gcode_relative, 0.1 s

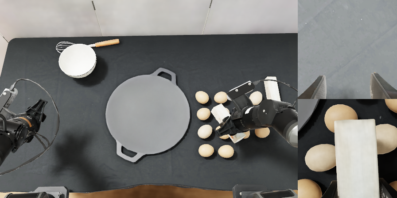R 233 -241 95, 18 21 -96, 47 -88 -11, 32. L 236 351 120, 40 17 -90, 81 -53 25, 42. Camera -2 -8 866, 38 2 -92, -1 -100 -2

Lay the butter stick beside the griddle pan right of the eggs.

T1 G91 G1 X-2.3 Y-29.7 Z-0.6 A-1.0 B-2.0 C-5.2 S29.3
T2 G91 G1 X0.0 Y0.0 Z0.0 A0.0 B0.0 C0.0 S42.0
